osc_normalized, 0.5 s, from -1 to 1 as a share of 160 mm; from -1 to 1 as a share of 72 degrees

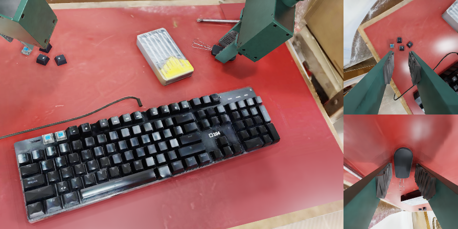R 549 -164 20, 15 28 -95, -88 47 0, 37. L 534 213 103, 34 -20 -92, -50 -87 0, 25. Camera 169 145 509, 43 -28 -86, -23 -95 19

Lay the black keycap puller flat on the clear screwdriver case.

[0.011, -0.002, 0.001, 0.000, 0.000, 0.000, 0.69, 0.000, 0.000, 0.000, 0.000, 0.000, 0.000, 0.40]
